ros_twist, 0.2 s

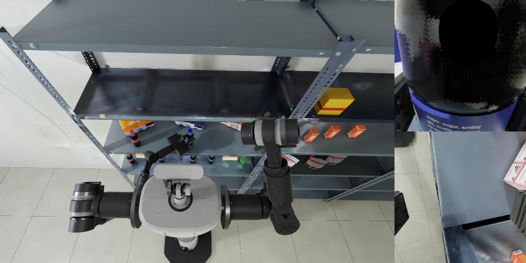R 413 -417 536, 28 2 -96, 96 -2 28, 80. L 481 -24 474, 61 -79 -8, -79 -61 0, 47. Camera -181 -48 1503, 57 -1 -82, 1 -100 2

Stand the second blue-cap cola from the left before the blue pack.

right_twist: {linear: {x: 0.000, y: 0.000, z: 0.000}, angular: {x: 0.00, y: 0.00, z: 0.00}}
right_gripper: {position: 0.080}
left_twist: {linear: {x: 0.018, y: 0.005, z: -0.058}, angular: {x: 0.00, y: -0.01, z: 0.16}}
left_gripper: {position: 0.032}
